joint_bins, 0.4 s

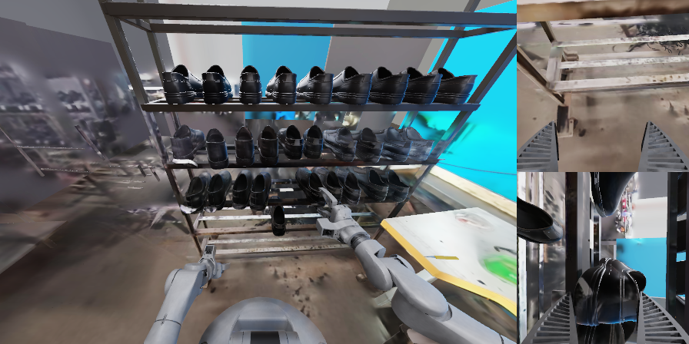R joints -84 -56 -10 -134 -47 -34 0, 545 -258 90, 98 11 -19, 19 2 98, 90. L joints 68 1 0 -103 0 54 0, 438 234 -281, 52 0 -86, -1 -100 -1, 119. Base. Camera 44 25 559, 84 0 -54, 0 -100 1

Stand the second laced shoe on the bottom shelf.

108 127 136 118 125 124 121 103 128 128 128 128 128 128 128 252 128 128 128
